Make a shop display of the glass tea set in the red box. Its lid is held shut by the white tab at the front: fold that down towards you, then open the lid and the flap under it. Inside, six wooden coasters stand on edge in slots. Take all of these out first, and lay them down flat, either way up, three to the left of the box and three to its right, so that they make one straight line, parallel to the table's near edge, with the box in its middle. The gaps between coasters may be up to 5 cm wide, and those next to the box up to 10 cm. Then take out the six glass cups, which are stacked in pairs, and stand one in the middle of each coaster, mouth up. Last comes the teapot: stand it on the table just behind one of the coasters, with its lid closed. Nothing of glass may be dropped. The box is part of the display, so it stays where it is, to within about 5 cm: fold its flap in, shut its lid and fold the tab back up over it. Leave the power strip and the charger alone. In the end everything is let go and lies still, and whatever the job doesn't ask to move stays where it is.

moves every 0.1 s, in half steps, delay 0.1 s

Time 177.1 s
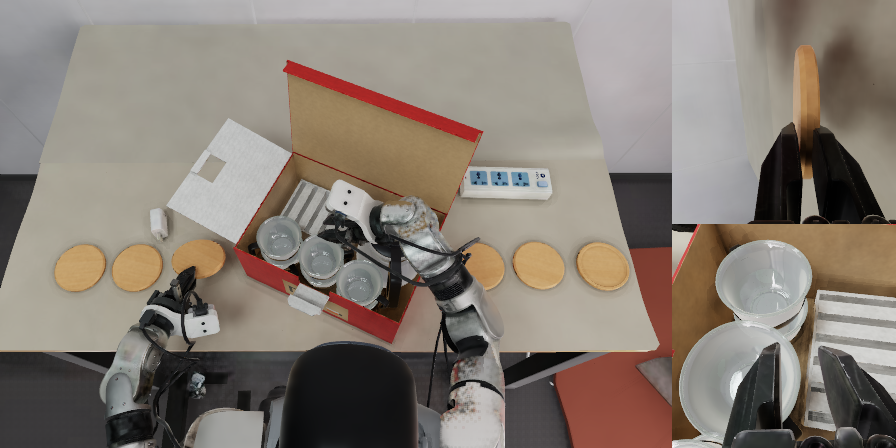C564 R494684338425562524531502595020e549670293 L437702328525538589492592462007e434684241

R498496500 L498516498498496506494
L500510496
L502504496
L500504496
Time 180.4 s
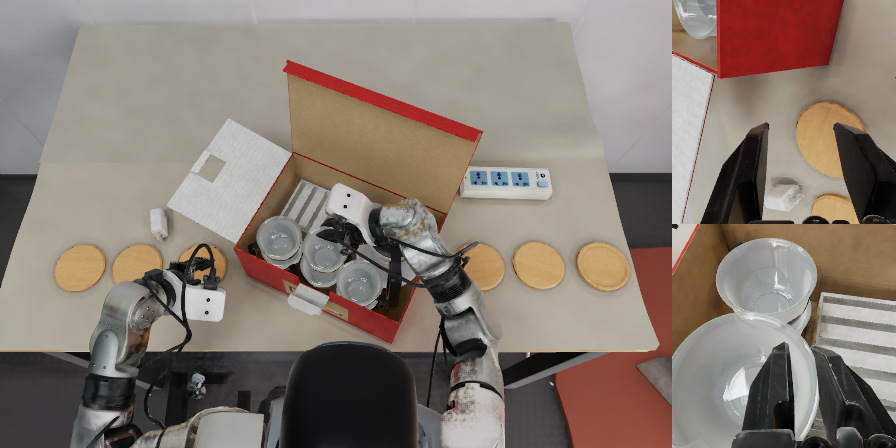C564 R494680339423559525530499595011e550670293 L451688323540575553477564426037e424670255

R557416512503520512490 L566450497476514476493
R569446509503524510490 L568460493472510474484e493448541
R571458505503524510490 L570464493470510472487e497448540
R574474499503524508490 L574474495468506470493
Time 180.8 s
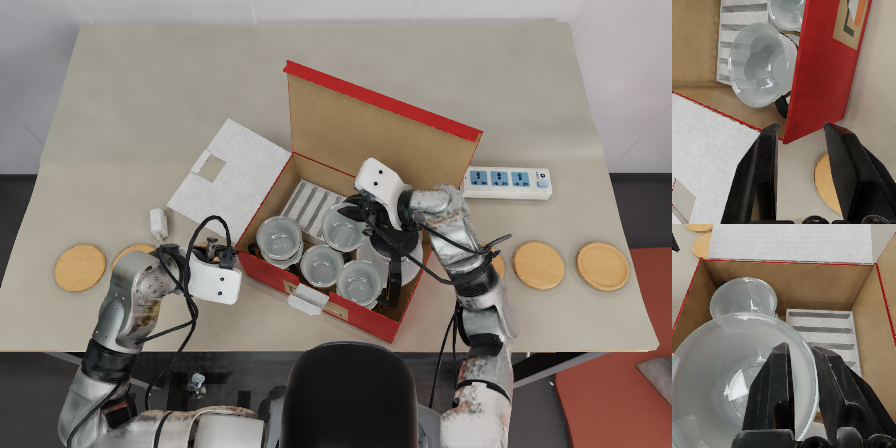C564 R505668341424554537543499590011e555666292 L464680322554575538478556421020e423664265

R578486499501526508490 L578482497466506468500
R578494495500524506490 L576494497464504474500
R578496495500526506490 L576502497462504479500
R580498493500526504490 L574510499463504485500
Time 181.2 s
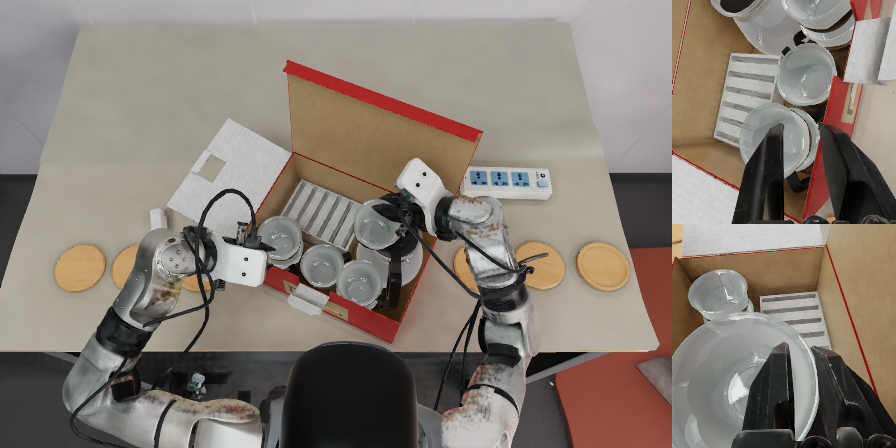C564 R520667341430552549557501582011e562668287 L479676321568570522481545413020e426661274

R580502491500526504490 L574510501465506488500
R580504491500526502490 L572512503467506492500
R580506491500526502490 L573512505468506494500
R580508491500528502490 L571514509470506498500
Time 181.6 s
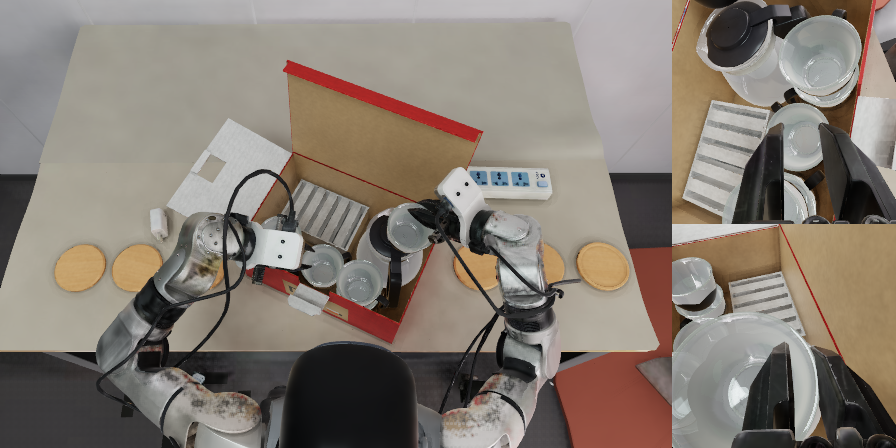C564 R532668339437551558568502573011e567670282 L493677321574567506479531407020e432662285

R582510490500528502490 L571514511472508500500e556490556
R582510490500530502490 L569516515472508502500e560488552
R584510490500530500490 L571518515472508502500
R584512490498532500490 L569526511470510500500
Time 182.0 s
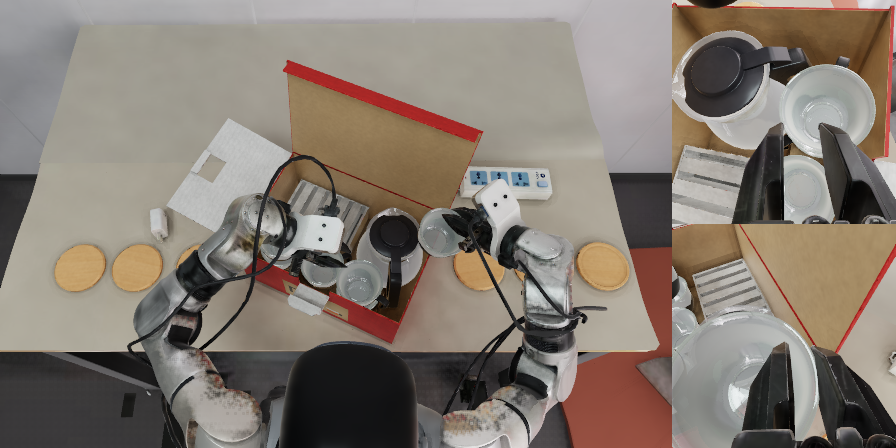C564 R546670337446551567580504560011e571672275 L507681321574566489472515405020e443663295

R586512490498532500490 L559534514470512502500
R586514490498534500490 L533522514484508501500
R590516490498534498490e519502461 L509506515
R590518490498536498490e517500463 L499492510
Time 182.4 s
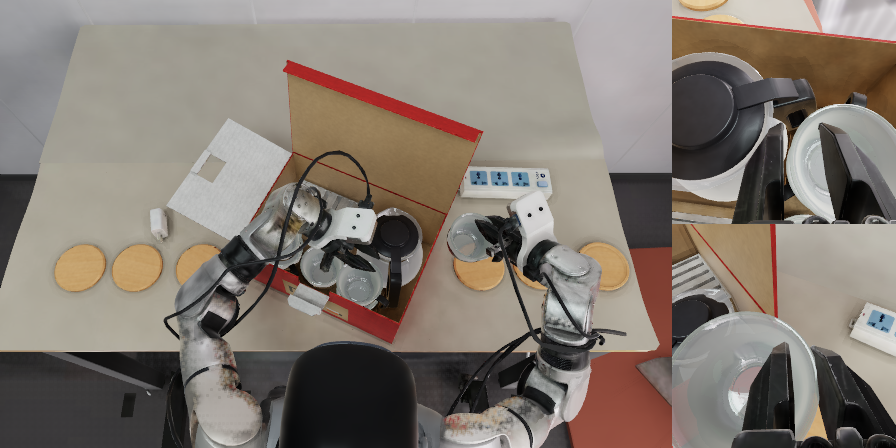C564 R560673335460552576590505544011e574674270 L516687321573563473466498406020e454664300

R585518488498534500490 L501490508e496478504
R582516490498534500490 L501488508e496476504
R588518490498536498490 L504486504
R589520488498540498490 L504490502
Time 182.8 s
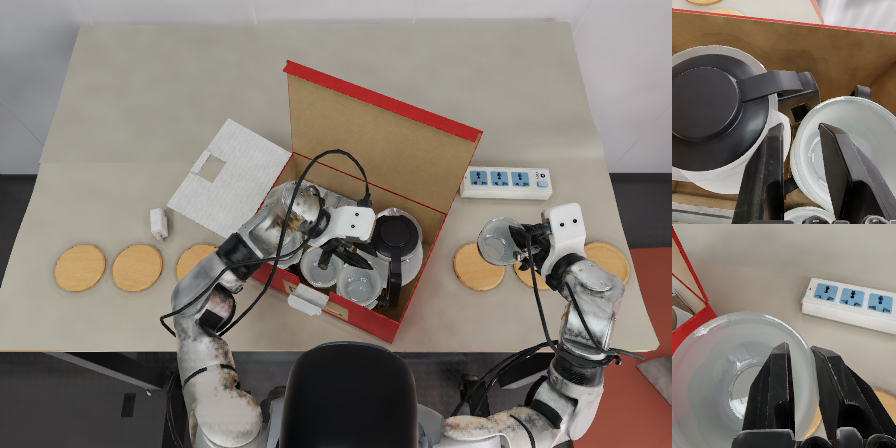C564 R573676334475553581597507525011e575674265 L516687322572564474466499406020e453662300

R591522488496540498490 L500492504
R589522488496542498490 L500492504
R591526486494542496490 L500496504
R591526486494544496490
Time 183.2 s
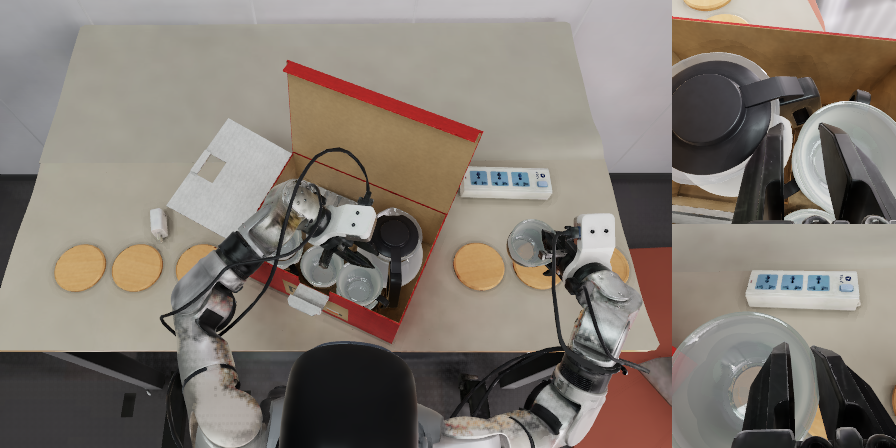C564 R590680332498554584600507498011e575676264 L516685323573563474466500406020e453661300

R591528484494546496490
R589528486494546498490 Le496486500
R587524486496546496490 Le496486500
R587524486494548496490
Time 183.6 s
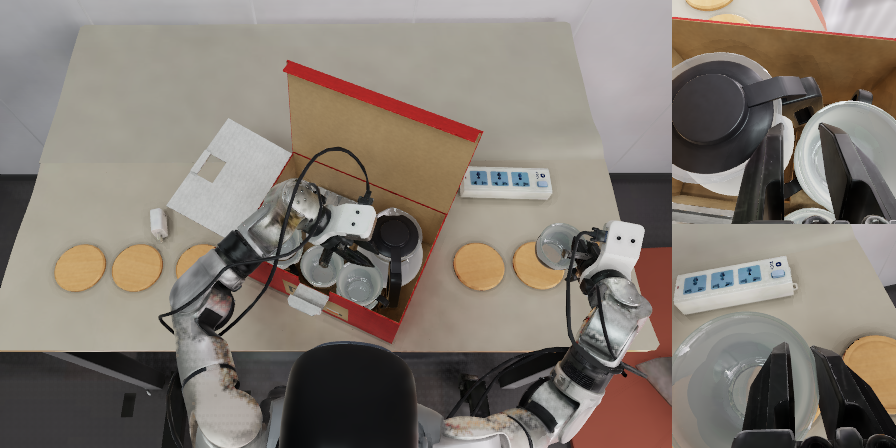C564 R604684331520556580596507471011e574677265 L516685323573564474466501406020e453660300

R585526486494548496490
R581526486494548494490
R577528485492548495490
R573528485492546495490
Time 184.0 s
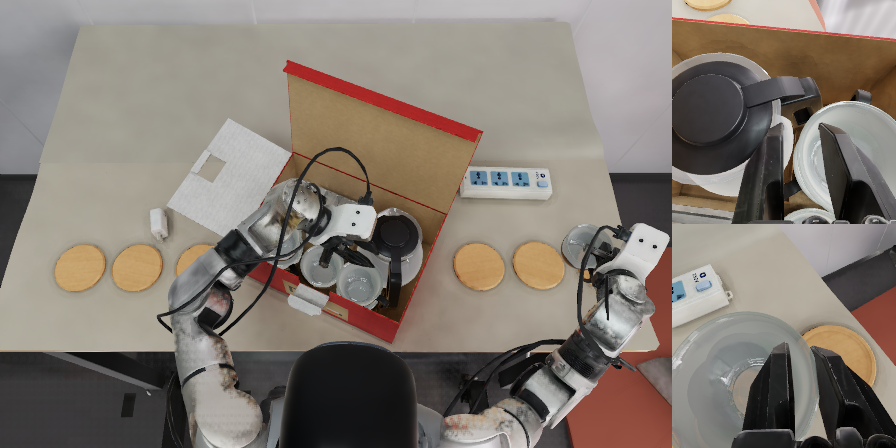C564 R615689329539558571585507448011e572677270 L516685323573564474466500406020e453660300

R571528485494546494490
R549520487494530494490
R541518489494528494490
R539516489493526492490
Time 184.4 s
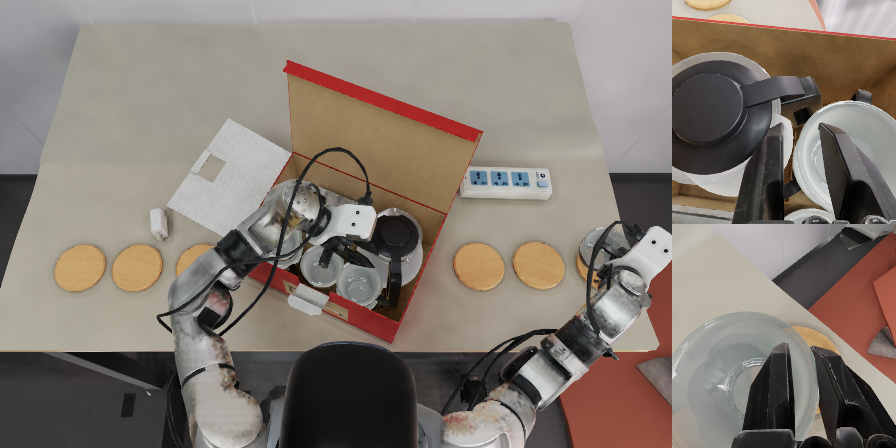C564 R625694328555561557569505428011e569676275 L516686323573564474466500406020e453660300

R539514491495528492490
R530508492495518492490 Le498488500
R522508494496516494490 Le498486500
R520506495497514492490
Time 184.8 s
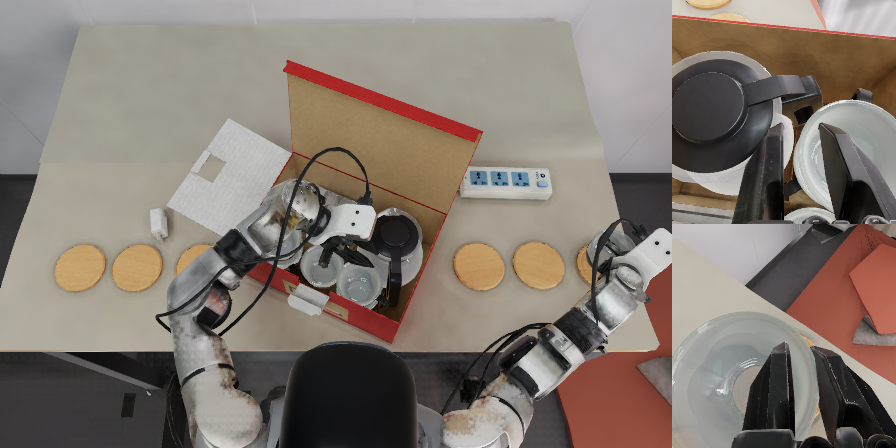C564 R629698327562562548559503419011e568674278 L516686323573564474466500406020e452659300

R518506495497514492490
R518506495497514492490
R518504495497514492490
R518504495497514492490
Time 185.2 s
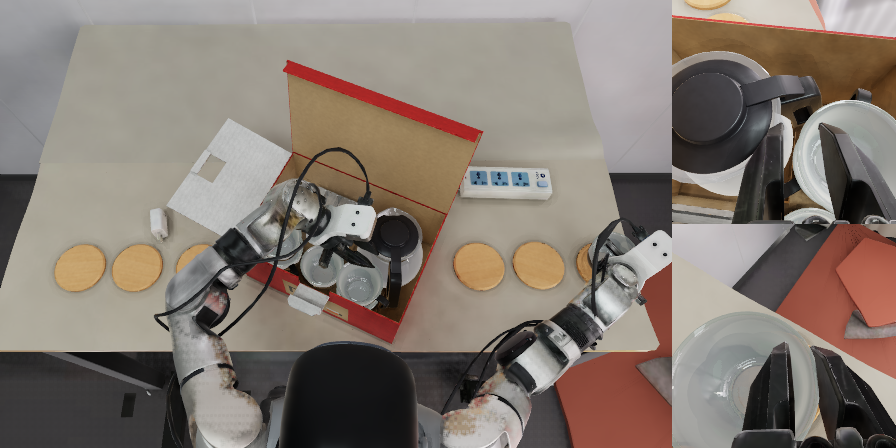C564 R630700327566562543553503415011e567674279 L516686323573564474466500406020e452658300

R516500495495510492490
R514494497498506494490
R512490497498502494490
R514486495497500492490
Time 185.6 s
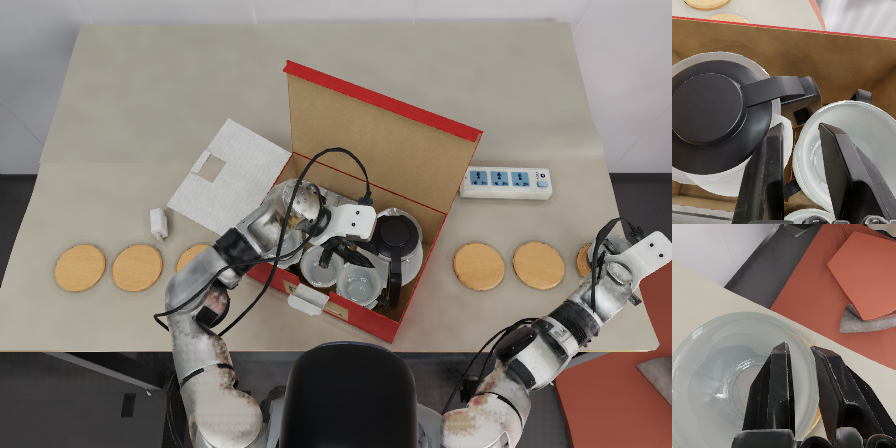C564 R631703327567563539548503412011e567673280 L516686323573564474466500406020e452658300

R514484495497500490490
R514482495497500490490
R510486495499500492490
R506492498
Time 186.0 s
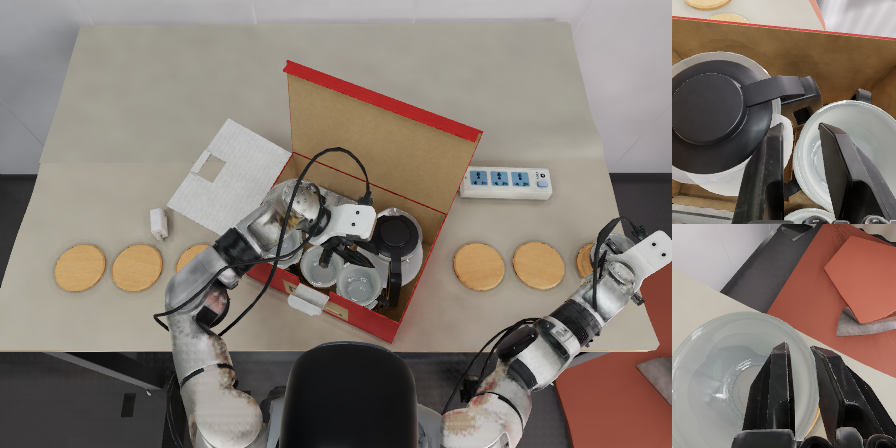C564 R632701327569561538548501412011e568672280 L516686323573564474466500406020e452658300

R504496498
hold
hold
R500516498 L498526498
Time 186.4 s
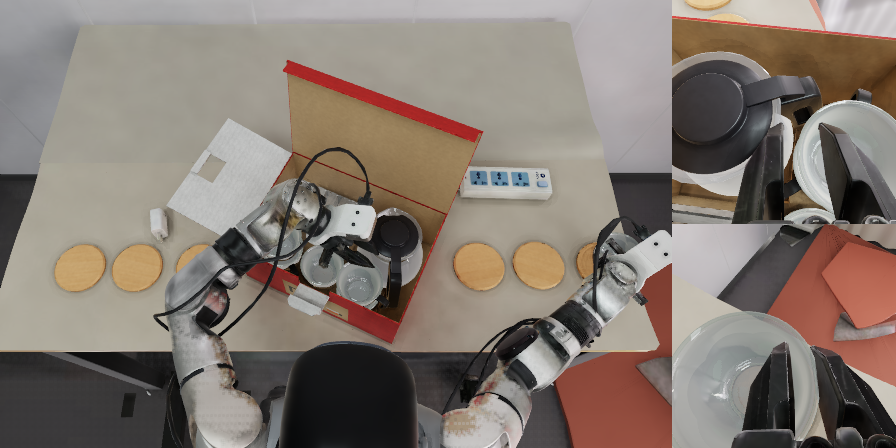C564 R632700326570560538548500412011e568672280 L516686323573564474466500406020e452658300

R502528498 L496550496498498502500
R500530500 L496552496
R498526500 L498540498
R500514498500502502514 L500524498502502502481
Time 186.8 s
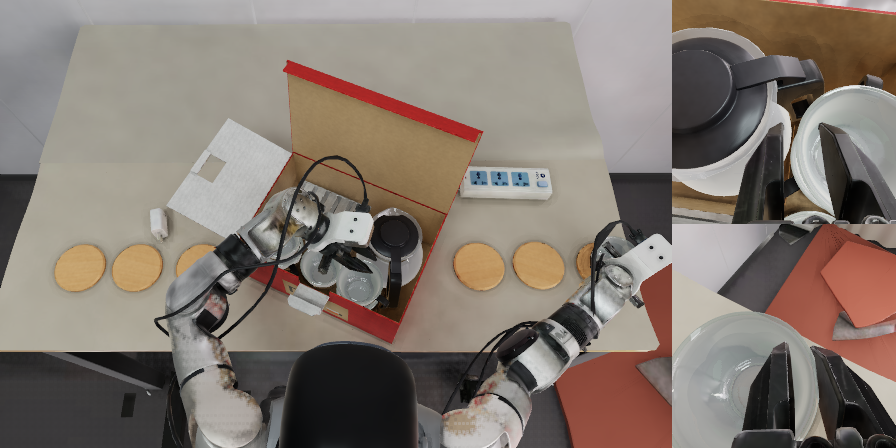C564 R633704326571560538548499412011e568673279 L515692322573563474467499406020e452661300

R500512500500502502512 L500518498502502502481
R500504500500500502509 L498510498500500502492
R498498500 L498508498498500502492
R496470502 L498488498498500502492
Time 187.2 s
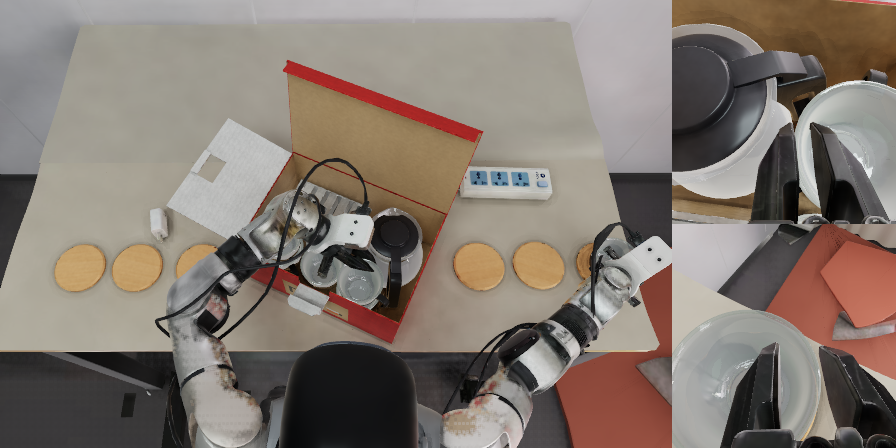C564 R633705326571560538548499412021e568673279 L516692322573563474466500406009e452661300

R498444502 L498468498
R480446505502484506500 L493446509502484500492
R468454506507468508500 L489432515504468496492
R447464514511456507500 L481438519506458494492
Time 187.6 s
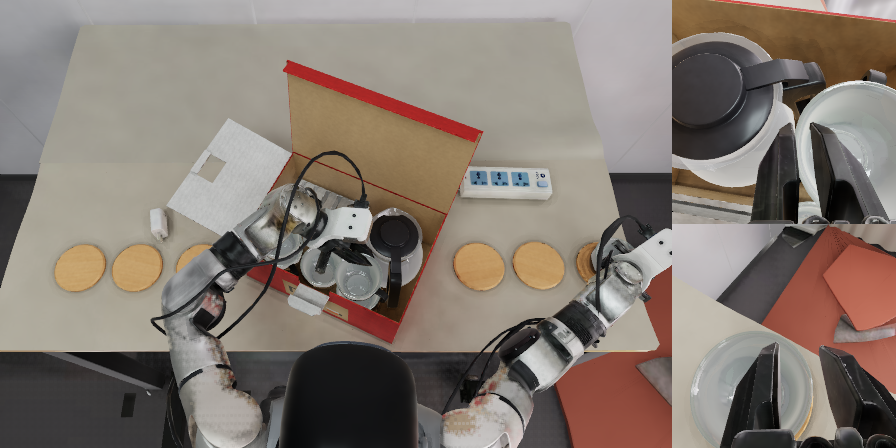C564 R632697326568560542552500414021e568672279 L514687324574565480473501404009e450659299

R431472521511454509500 L481448517506458494492
R422474525511452509500 L477458518505458492492
R414480526511452509500 L471466516503456492492
R411484522509452509500 L463470515502456494492
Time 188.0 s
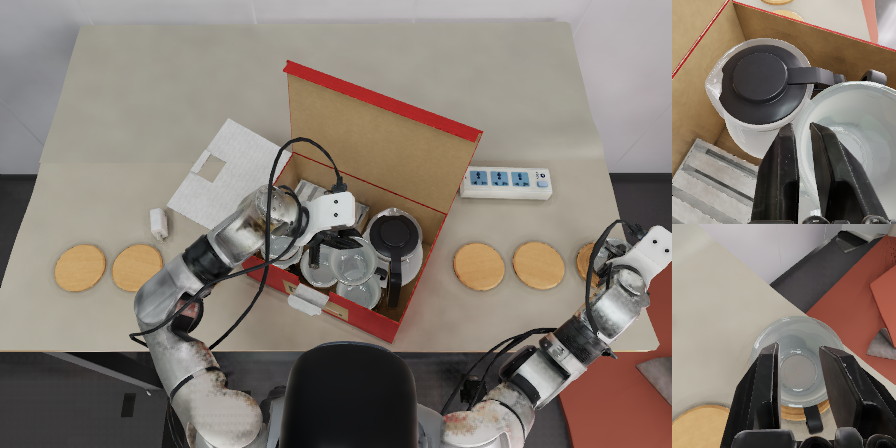C564 R620692329550559564575508434021e569677274 L509678329578562507504506400009e442655295

R411482520511454507500 L459470513504456494492
R409486518509454507500 L453474511502456494492
R411484516509456507500 L447476510502456494492
R411486512507456508500 L438480508501456492492e470518468
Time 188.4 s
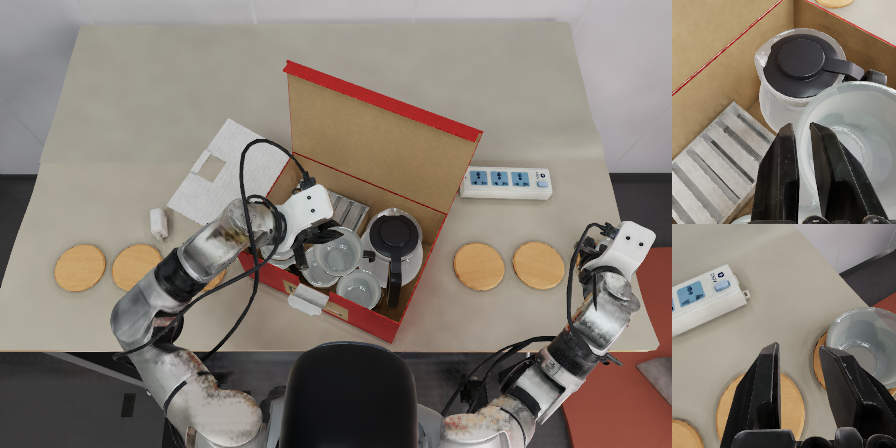C564 R607689333531557576589511455021e570680270 L501674332576560527528507404009e437655291

R412486510507456508500 L432482507501458492492e469520464
R414486508506456506500 L426484503502458494492
R416486506506456506500 L420482504502460494492
R416486504504458506500 L422488497497464492492
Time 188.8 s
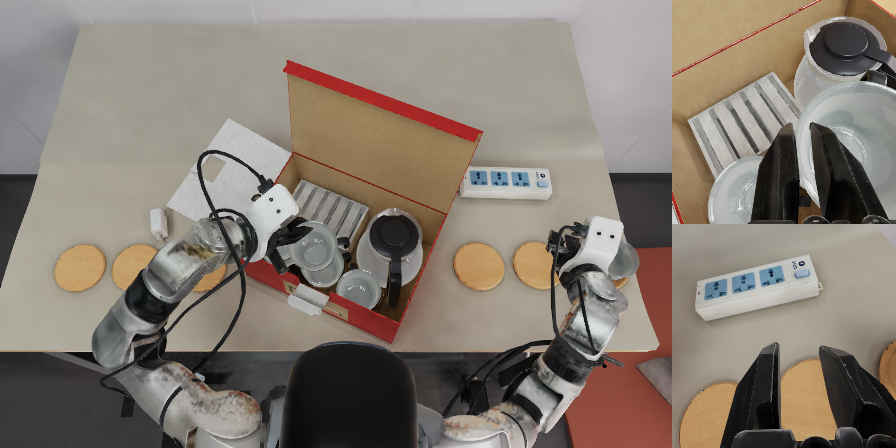C564 R590686335505554584598515485021e570680267 L486671333566557548555505417009e430657283

R416486504504458504500 L422490497499466492492
R416486502504458504500 L423492495500470494492
R418488500504460504500 L423492495500470494492
R418486500504460504500 L423492495502472494492
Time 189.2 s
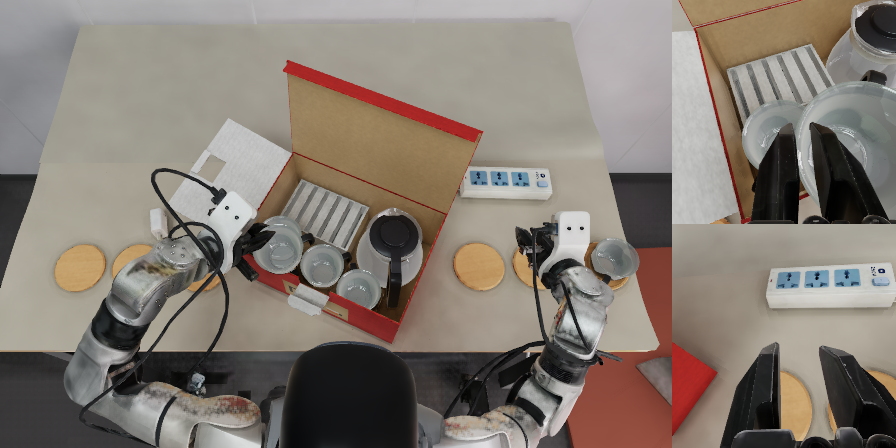C564 R577684337485552584599515508021e571680267 L473672332558558557570501428009e425657274

R418486500504462504500 L421494495501472492492
R420486502504462504500 L420492498502472494492
R418484502504462504500e505490508 L414492500502470498492
R418484502504464504500e503488512 L412502496498468498492
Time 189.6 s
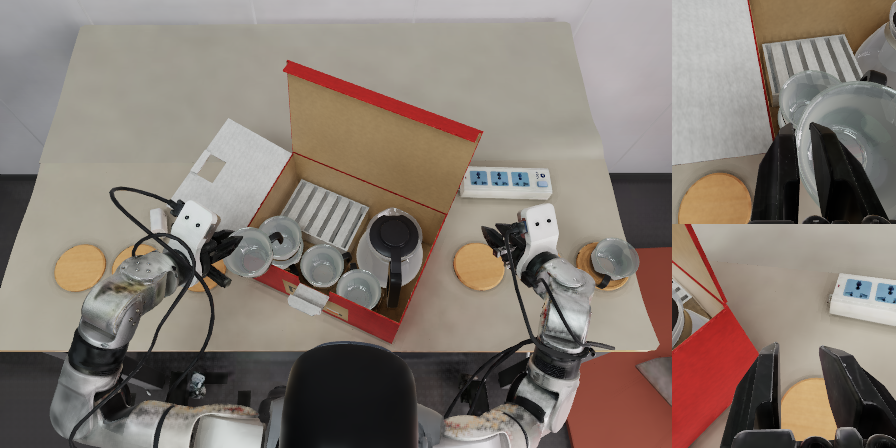C564 R560682337463551577592514535021e571679268 L459673330550557566581496442009e422659264

R418482502504466504500 L410508496498468498492
R418484504504468504500 L409510494496468500492e495502462
R418486504502470502500 L407512494496468500492e495496462
R418488502500470502500 L411512494496470500492
